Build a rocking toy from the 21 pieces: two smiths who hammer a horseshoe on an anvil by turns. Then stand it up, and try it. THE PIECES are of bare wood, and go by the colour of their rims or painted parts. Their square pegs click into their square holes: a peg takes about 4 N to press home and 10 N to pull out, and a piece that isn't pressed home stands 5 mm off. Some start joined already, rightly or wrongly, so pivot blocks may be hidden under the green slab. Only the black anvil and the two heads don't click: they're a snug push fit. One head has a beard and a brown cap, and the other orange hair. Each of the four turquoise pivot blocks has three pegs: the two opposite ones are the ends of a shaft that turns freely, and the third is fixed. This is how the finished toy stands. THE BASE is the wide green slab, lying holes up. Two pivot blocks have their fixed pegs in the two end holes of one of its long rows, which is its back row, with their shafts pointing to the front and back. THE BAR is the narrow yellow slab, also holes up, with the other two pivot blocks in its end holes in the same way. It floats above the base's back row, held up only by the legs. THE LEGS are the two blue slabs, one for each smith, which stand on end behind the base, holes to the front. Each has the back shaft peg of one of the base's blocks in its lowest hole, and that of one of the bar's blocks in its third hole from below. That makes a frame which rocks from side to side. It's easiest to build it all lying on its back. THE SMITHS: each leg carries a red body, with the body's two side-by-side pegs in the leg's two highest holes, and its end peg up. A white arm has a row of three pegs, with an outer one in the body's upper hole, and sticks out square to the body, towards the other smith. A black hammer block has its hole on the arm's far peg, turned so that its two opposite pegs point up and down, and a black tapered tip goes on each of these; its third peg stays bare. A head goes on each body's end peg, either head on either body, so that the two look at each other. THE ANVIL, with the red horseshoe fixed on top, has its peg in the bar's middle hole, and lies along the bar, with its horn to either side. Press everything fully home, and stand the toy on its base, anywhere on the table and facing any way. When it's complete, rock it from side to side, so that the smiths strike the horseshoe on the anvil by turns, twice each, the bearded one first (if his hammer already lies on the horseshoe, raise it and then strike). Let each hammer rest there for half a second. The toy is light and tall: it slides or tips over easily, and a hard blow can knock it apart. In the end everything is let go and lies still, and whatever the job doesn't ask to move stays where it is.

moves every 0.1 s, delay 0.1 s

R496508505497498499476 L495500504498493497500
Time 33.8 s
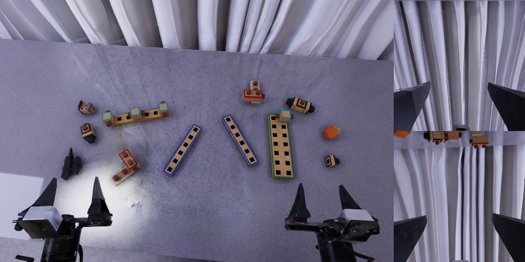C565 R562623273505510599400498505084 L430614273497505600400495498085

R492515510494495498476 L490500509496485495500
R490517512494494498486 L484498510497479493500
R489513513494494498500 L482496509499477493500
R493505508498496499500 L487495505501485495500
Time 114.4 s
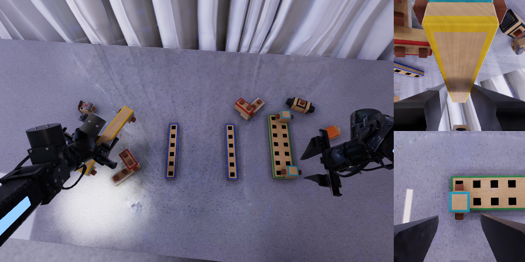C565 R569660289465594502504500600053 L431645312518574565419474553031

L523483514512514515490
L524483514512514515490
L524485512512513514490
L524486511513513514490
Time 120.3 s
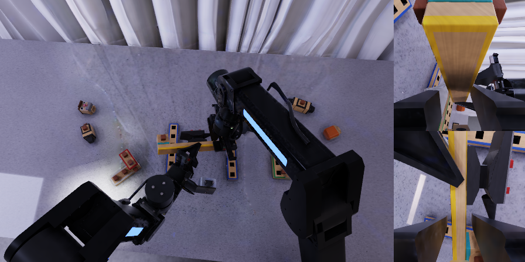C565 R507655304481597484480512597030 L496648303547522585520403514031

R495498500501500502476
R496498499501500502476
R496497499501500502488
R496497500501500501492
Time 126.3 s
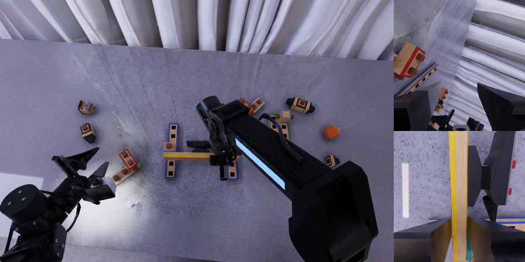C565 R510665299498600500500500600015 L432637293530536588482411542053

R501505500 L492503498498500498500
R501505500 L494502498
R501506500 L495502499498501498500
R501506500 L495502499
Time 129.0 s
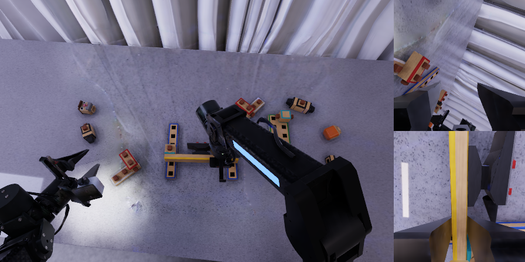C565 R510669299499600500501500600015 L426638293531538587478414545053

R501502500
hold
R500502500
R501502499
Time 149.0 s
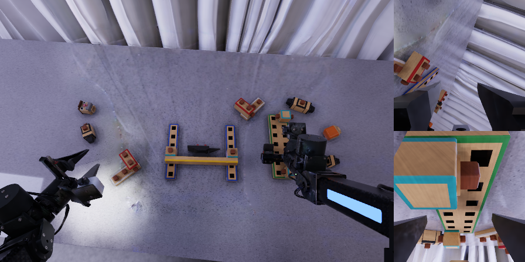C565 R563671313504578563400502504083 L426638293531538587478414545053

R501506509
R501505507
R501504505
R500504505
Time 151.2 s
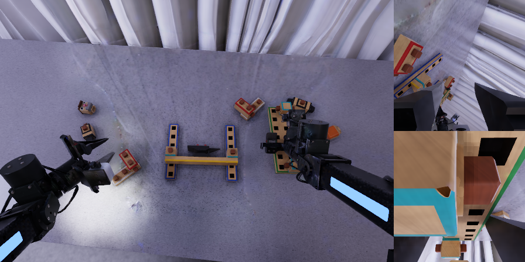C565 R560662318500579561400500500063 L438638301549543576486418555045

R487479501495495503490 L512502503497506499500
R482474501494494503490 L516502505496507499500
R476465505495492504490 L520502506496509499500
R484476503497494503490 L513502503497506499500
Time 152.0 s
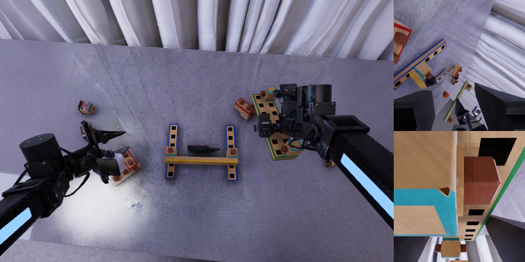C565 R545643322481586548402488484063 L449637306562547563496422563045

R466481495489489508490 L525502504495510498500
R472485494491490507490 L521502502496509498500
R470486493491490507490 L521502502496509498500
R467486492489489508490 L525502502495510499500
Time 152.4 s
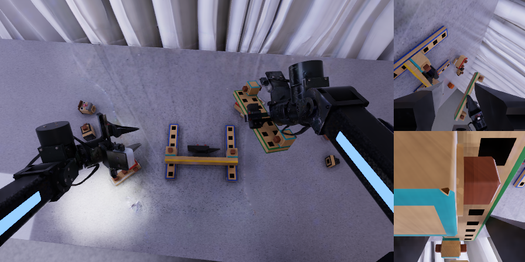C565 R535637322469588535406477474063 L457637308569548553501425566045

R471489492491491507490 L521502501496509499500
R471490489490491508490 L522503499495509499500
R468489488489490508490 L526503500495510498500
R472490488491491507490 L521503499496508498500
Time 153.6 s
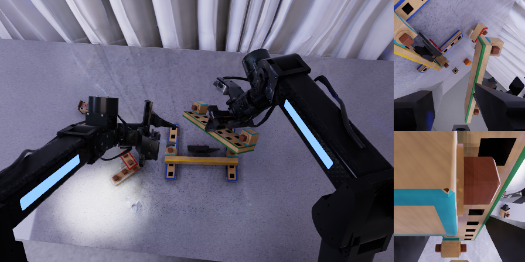C565 R504638311442581491426443464063 L482637308583551522522434572045

R488510492495497505490 L512502495497505499500
R489509492496497504490 L510502496497504499500
R490506493497497504490 L508503496497503499500
R491504494497498504490 L507503496497503499500
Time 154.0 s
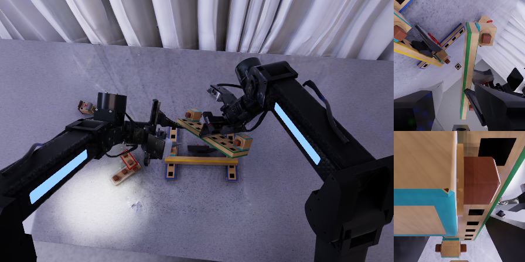C565 R501643309440579486429439464063 L485637307584551518525435572045

R492504494497498504490 L506502497498503499500
R493504494497498504490 L506502497498503500500
R493503494497498504490 L506502497498502500500
R493503494497498503490 L506503496498502499500
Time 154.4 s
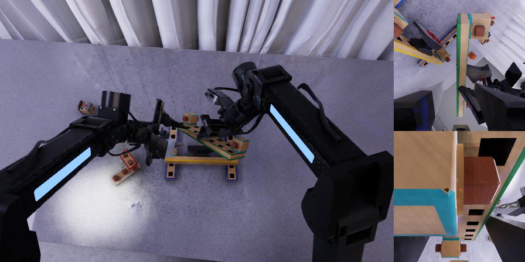C565 R499645308438577484431437465063 L487637307584551515527436572045

R494500495498499503490 L504503497
R495498496498499503490 L502503498
R496497497498499503490 L501503498
R496496497 L501503498
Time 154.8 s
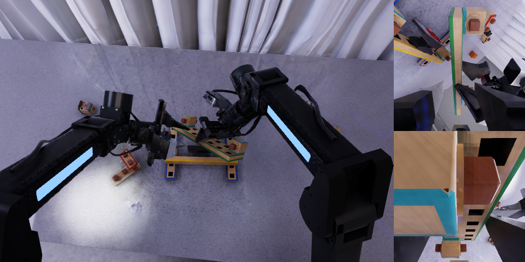C565 R498646308438576483432436465063 L488637306585551514527436572045

R497496497 L501502498
R497496497 L501502498
R498497497 L501502499
R499499498
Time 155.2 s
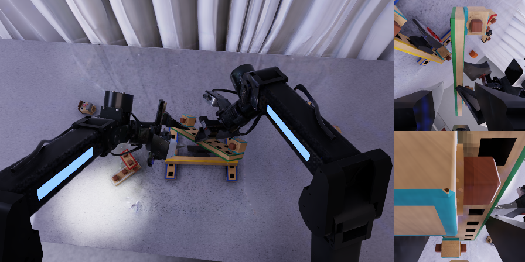C565 R498646307437575481433435465063 L488637306585551514527436572045

hold
hold
hold
L505504501499501500500
L509508503498501501500
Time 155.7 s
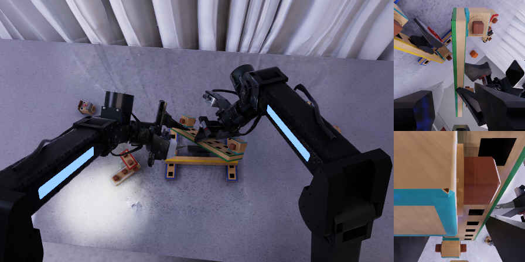C565 R498646307436575481433434465063 L488638306585551513527437573045

L512509503
L511508503
L509507505
L507506504
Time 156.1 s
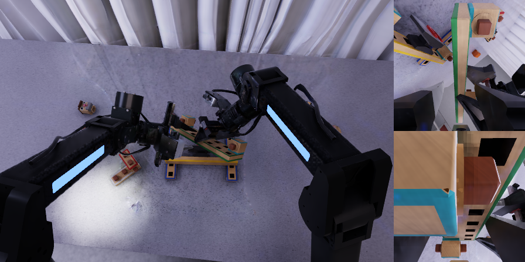C565 R498646307436575481433434465063 L493641306585551510528438573045

L506506504
L505505503
L505506503
L503505503
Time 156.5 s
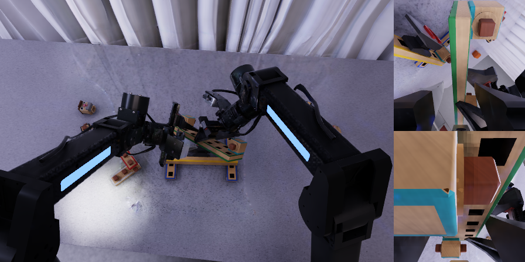C565 R498646307436575481433434465063 L496642307585551510528438573045

L502504503
L501503503501499501461
L501503503501499501461
L500502502501499501476
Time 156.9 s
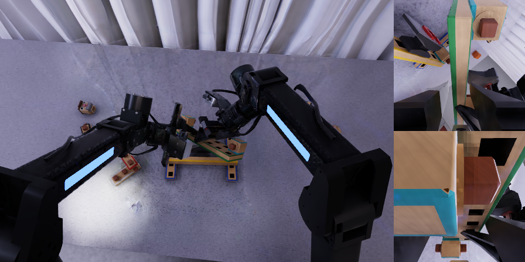C565 R498646307436575481433434465063 L497643307585551511528438573016

L499502502501499501492
L499502502501499501492
L499502502501499501492
L499502502
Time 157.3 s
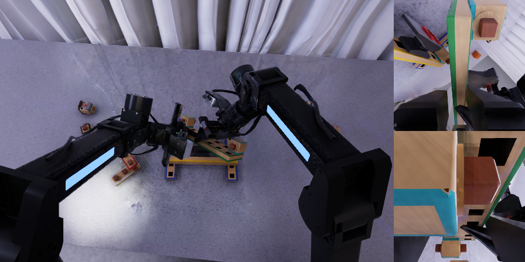C565 R498646307436575481433434465063 L497643307585551511528438573016

L499502502
L499502502
L499501502
L499501501
R500500500500500500522
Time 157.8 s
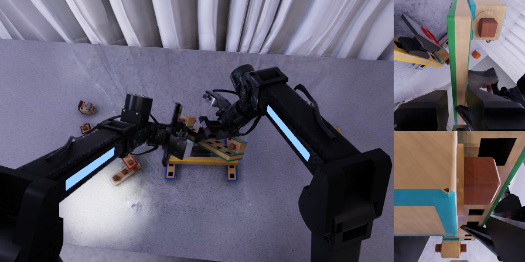C565 R498646307436575481433434465063 L497643307585551511528438573016

R500500500500500500522
R500500501500500500515
R502502502 L502494498500502497490
R503502502 L502494498500502497490
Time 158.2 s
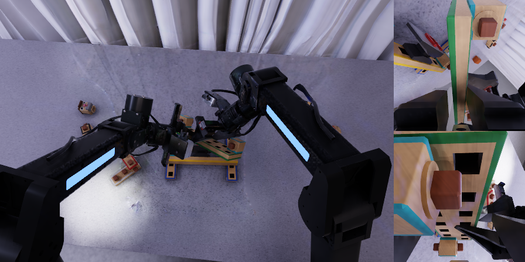C565 R497645307435574481434433465083 L496645308583554513528438574016

R503503501 L502495498500502497490
R503502502 L501497499
R502502501 L501498499
R501502501
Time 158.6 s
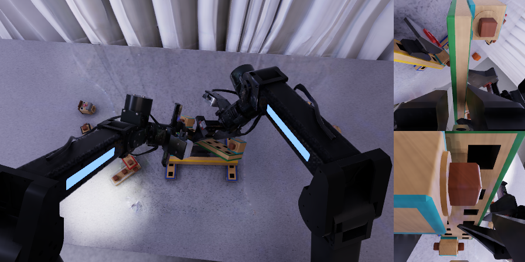C565 R498645307436574481434434465083 L497644307585552512528438574016

hold
hold
hold
hold
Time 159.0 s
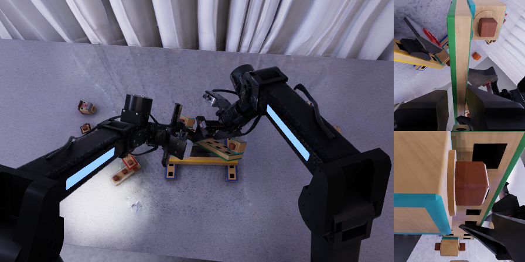C565 R498646307436575481433434465083 L497643307585551512528438573016

R505493502 L500500500
R511487503 L499501500
R518480504
R521477504
R526482507503498498500
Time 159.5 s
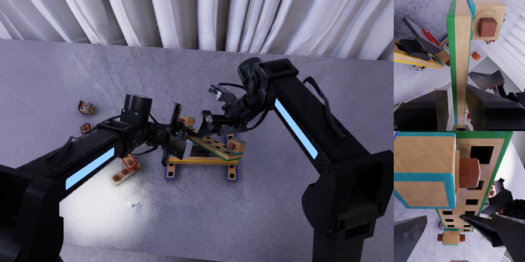C565 R503639310436575482433434465083 L497643307585551512528438573016

R532490510507496496500
R534494512510495495500
R534497513511495495500 L496486499497499502490
R533499513511494495500 L491472497496498503490
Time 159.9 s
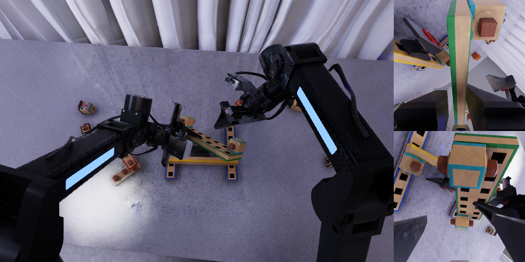C565 R516636315441580489432443454083 L496643307585552511528439574016

R533499514511494495500 L488462496495497503490
R522499509507496497500 L491476497497498503490
R522503508506496496482 L491480495495498504490
R525505511508496496482 L489475494494497506490
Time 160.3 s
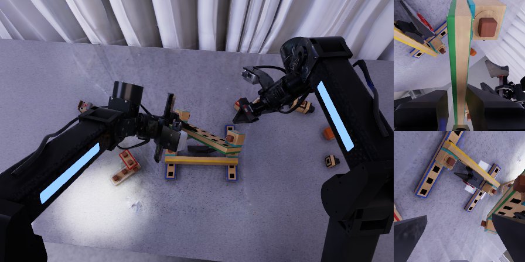C565 R526635320446584495432452444076 L493632306583555510528443578016

R532506514511496495490 L487464494494496506490
R523504511508497497500 L490476496496497504490
R521504511508496497500 L490480493494497505490
R524505513510495497500 L488475491492496507490
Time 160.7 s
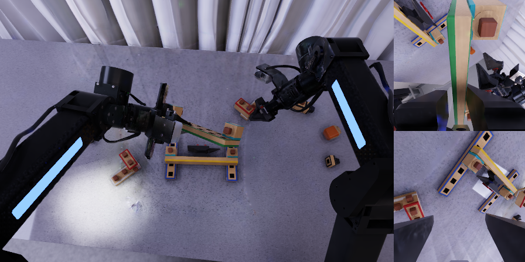C565 R536637324450587502432462437066 L490621305580559510528449581016

R532509516512495496500 L487465489491495508490
R522507511507497497500 L491478491494496506490
R520507511508496497500 L492489489492495507490
R523509513509495496500 L492491489489494510490
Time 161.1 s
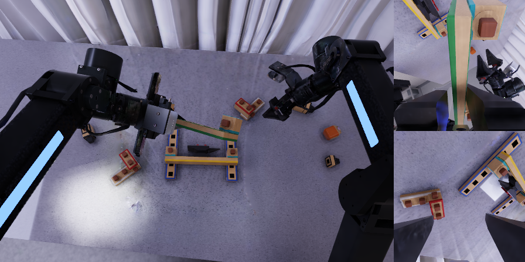C565 R546640329454588510434473430066 L487611303575565509527457586016

R532511516511496495500 L492485487489493510490
R535512517512496495500 L495492485489493510490
R532514517512495496500 L495501484489492512490
R530514517511495496500 L496503485490493512490
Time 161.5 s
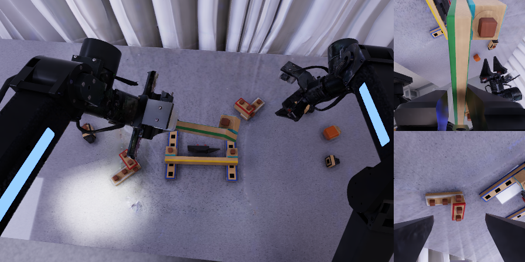C565 R559645334459589520436488424066 L485607299566575506525471592016

R530516516511495496500 L497506485491492511490
R530517516511495496500 L497510484491492512490
R529518516511495496500 L498513484491492512490
R528519516511495496500 L500522485492492512490
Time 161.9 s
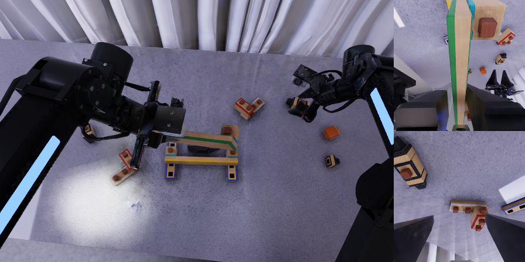C565 R571651340463588530441502419066 L485611294556583502520484597016

R527520516511495496500 L502530487494492512490
R526521515510495496500 L504533489495492511490
R524522514510496497500 L505533493497493510490
R523523514510496498500 L506533495498494509490
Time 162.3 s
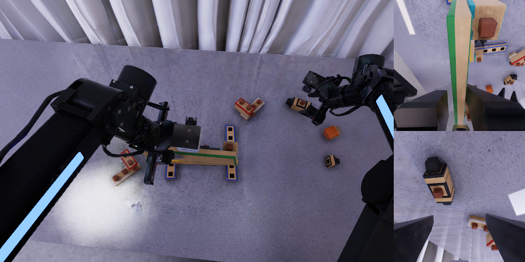C565 R582659345467586539446516418066 L488623288544590498514495599016

R523523515510495498500 L507534496499494508490
R513514510507496500500 L504523498500496505490
R503503505503498501500 L504524500500496505490
R495496503502499502500 L505529500500496506490
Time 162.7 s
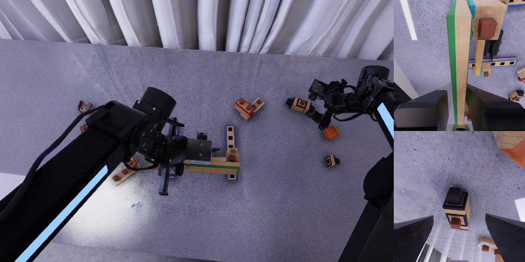C565 R590666348469584544449524417066 L490634286539592499510497599016

R494498502 L507536498500496507490
R494499501 L504524499500497505490
R495498501 L503520502501498503490
R496498501 L502520503501498503490
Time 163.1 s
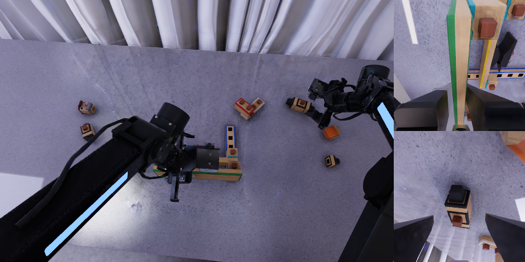C565 R589666348468584544450525417066 L493644285535594498508499600016

R498499500 L502522500501498504490
L502518500501498504490
L501514502501498503490
L500512503501498503490
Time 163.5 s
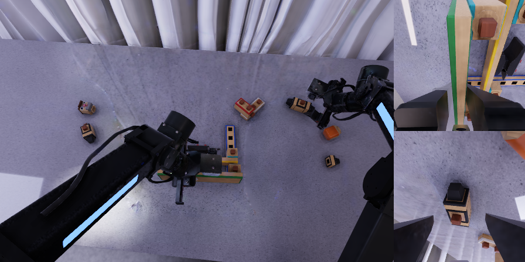C565 R588666348467583545449524417066 L495651284533594498507500600016

L499510502501499503490
L499508501501499503490
L498508501501499502490
L498509502
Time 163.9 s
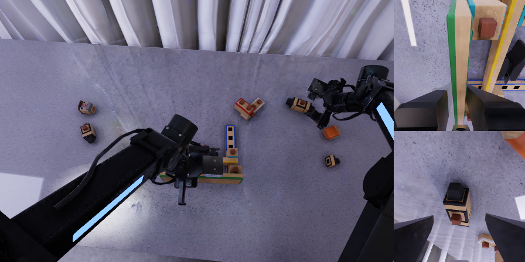C565 R588666348467583545449524417066 L495654283532595498506500600016

L498509503
L498506502
L497503502
L497501502
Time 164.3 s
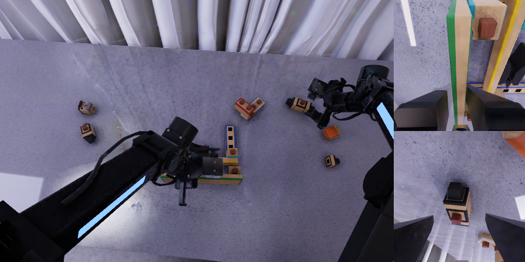C565 R588665348467583545449524417066 L495656284532595498506500600016

L498501502
L497501502
L497501502
L498501501
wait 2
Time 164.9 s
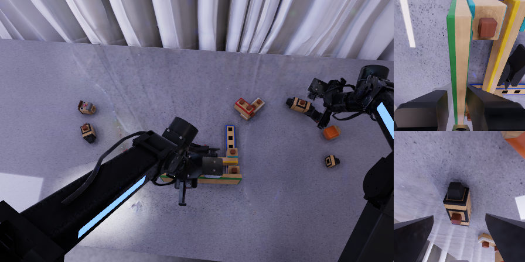C565 R588665348467583545449524417066 L495657284531595499506499600016

hold
hold
L501503499
L501505499
L501505499
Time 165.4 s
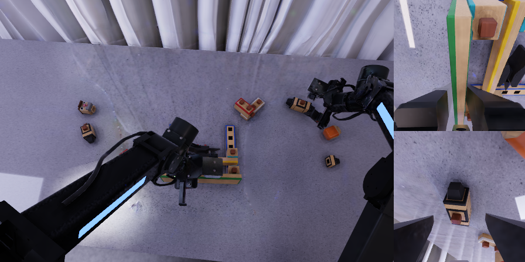C565 R588665348467583545449524417066 L495658284531595499506499600016

L500504500
L500502500
L500502500
hold
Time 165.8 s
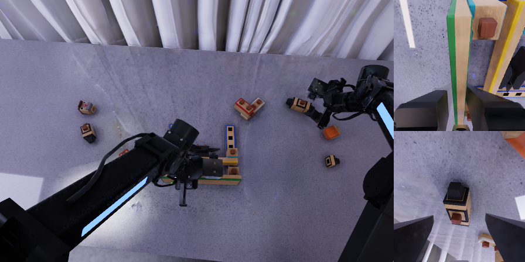C565 R588665348467583545449524417066 L495658284531595499506499600016

L500502500
hold
L500502500
hold
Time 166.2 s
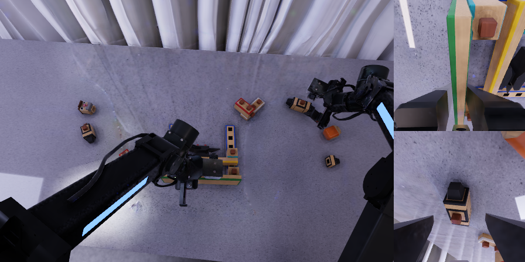C565 R588665348467583545449524417066 L495659284531595499506499600016

L500502500
hold
L500502500
hold
L500502499
L500503499
L500504500
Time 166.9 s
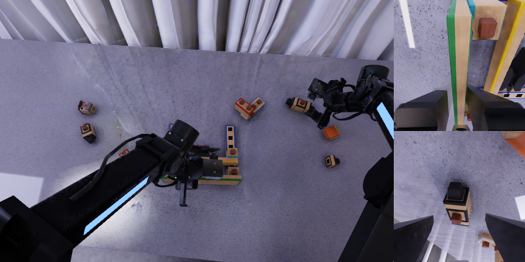C565 R588665348467583545449524417066 L495660284531595499506499600016

L500503500
hold
hold
hold
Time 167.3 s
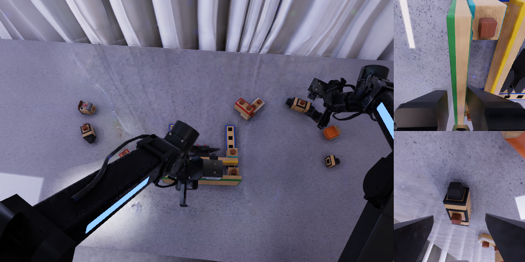C565 R588665348467583545449524417066 L495660284531595499506499600016

L500502500
L500504500
L495509498498499502490
L492513495497499504490
L490515494497499505490
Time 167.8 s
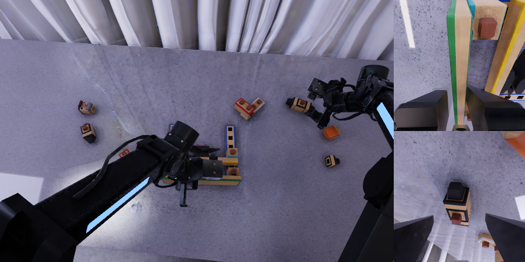C565 R588665348467583545449524417066 L495661284531595499505500600016

L487516493496499507490
L485516491496498508490
L484515490496498508490
L483517489495498509490
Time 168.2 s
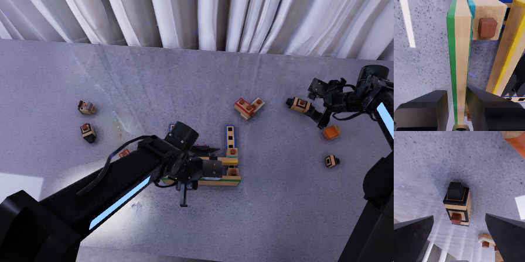C565 R588665348467583545449524417066 L495662284531595498505500600016

L481518488495498510490
L479519487494498511490
L478521486494498512490
L478520486494498512490
L478520486494498512490
L478520486494498512490
L478520486494498512490
L478520486494498512490
L478520486494498512490
L478520486494498512490
L478520486494498512490
L489510493497499506524
L500500501500500500524
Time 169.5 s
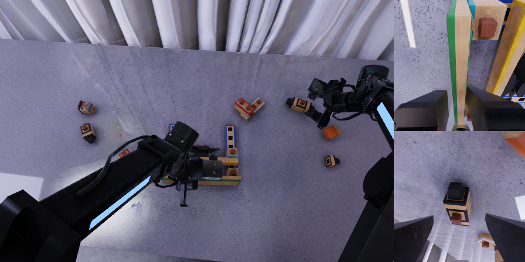C565 R588665348467583545449524417066 L493664283528596498505501600021

L503498501500500498517
L506494504501501496500
L501498500
hold
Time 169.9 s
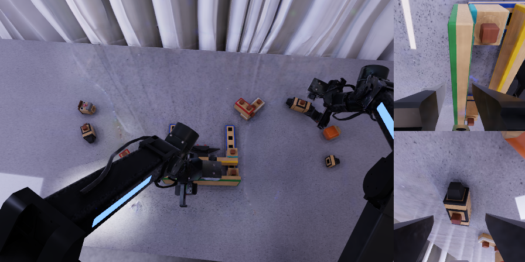C565 R588665348467583545449524417066 L494663284530595498505501600038

L499499498
L499499498
hold
hold
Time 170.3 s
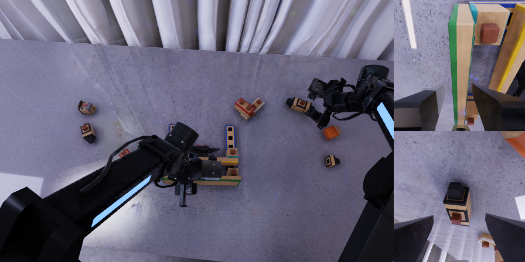C565 R588665348467583545449524417066 L494663283530595497505502600038

hold
hold
L497492500
L494485501
L491476501
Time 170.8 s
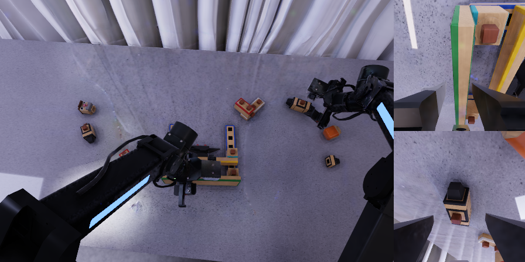C565 R588665348467583545449524417066 L493660284530595497505502600038

L490472500
L481474501499496500500
L472478502500493500500
L467480503500491500500
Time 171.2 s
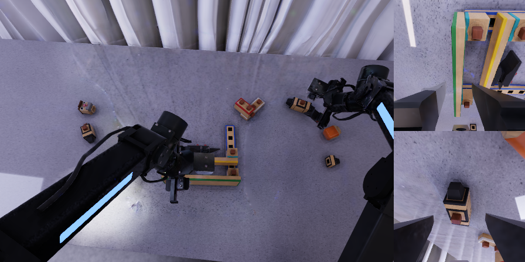C565 R588665348467583545449524417066 L486650285531595499500501600038

L479488501500494501500
L479489503499494500500
L473487505499491500500
L466482509500489500500
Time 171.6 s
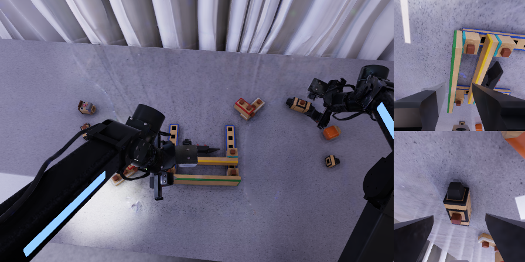C565 R588665348467583545449524417066 L476645287531595502490501599038

L479488506501493500500
L480490507500493500539
L474489510500491500539
L466486514501488500525
